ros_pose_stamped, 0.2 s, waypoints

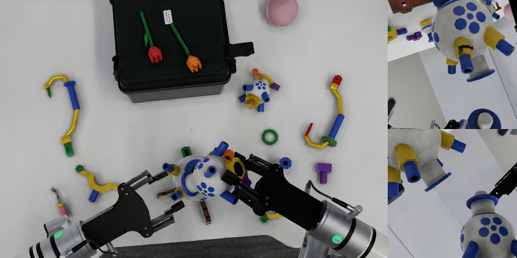R 290 -42 267, 53 84 13, -75 38 55, 36. L 269 65 218, 45 -89 -1, 84 42 33, 51. Camera 160 27 977, 27 -1 -96, -5 -100 0
right_pose: {position: {x: 0.2900, y: -0.0424, z: 0.2669}, orientation: {x: -0.138, y: 0.643, z: 0.537, w: 0.528}}
right_gripper: {position: 0.0359}
left_pose: {position: {x: 0.2686, y: 0.0655, z: 0.2183}, orientation: {x: 0.469, y: 0.532, z: -0.262, w: 0.654}}
left_gripper: {position: 0.0512}

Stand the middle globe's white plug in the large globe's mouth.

right_pose: {position: {x: 0.2902, y: -0.0426, z: 0.2660}, orientation: {x: -0.141, y: 0.642, z: 0.536, w: 0.530}}
right_gripper: {position: 0.0000}
left_pose: {position: {x: 0.2836, y: 0.0727, z: 0.2220}, orientation: {x: 0.443, y: 0.578, z: -0.289, w: 0.622}}
left_gripper: {position: 0.0520}
